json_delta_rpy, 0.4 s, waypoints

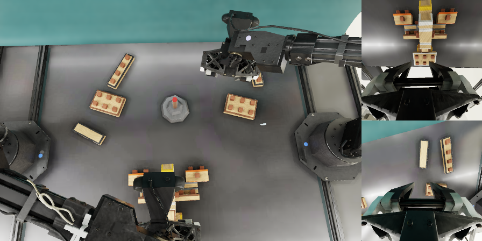R 209 -161 86, 21 -8 -97, -22 -98 4, 51. L -201 30 144, 1 4 -100, 1 -100 -4, 55. Camera -120 -7 704, 29 -2 -96, -3 -100 1

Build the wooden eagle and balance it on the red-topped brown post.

{"right": {"position": {"x": 32.2, "y": -7.4, "z": -44.2}, "rotation": {"roll": 1.0, "pitch": -1.6, "yaw": -4.0}}, "left": {"position": {"x": -3.6, "y": 0.8, "z": -0.8}, "rotation": {"roll": 0.0, "pitch": 0.1, "yaw": -0.3}}}
